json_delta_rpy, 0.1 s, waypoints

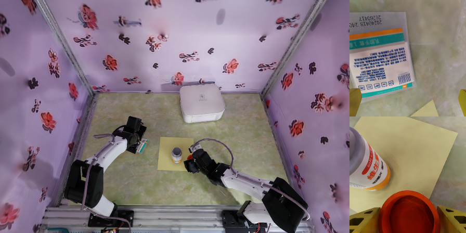R 264 -76 60, 56 34 -75, 43 -90 -9, 53. L 376 215 78, 46 -2 -89, 82 -37 43, 92. Camera -83 17 985, 55 0 -83, 0 -100 0

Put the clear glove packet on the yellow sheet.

{"right": {"position": {"x": 9.2, "y": -0.7, "z": -9.1}, "rotation": {"roll": -1.3, "pitch": -2.6, "yaw": -0.8}, "grip": 0.41}, "left": {"position": {"x": -14.1, "y": 16.9, "z": -11.1}, "rotation": {"roll": 3.1, "pitch": 5.5, "yaw": 3.7}, "grip": 1.00}}
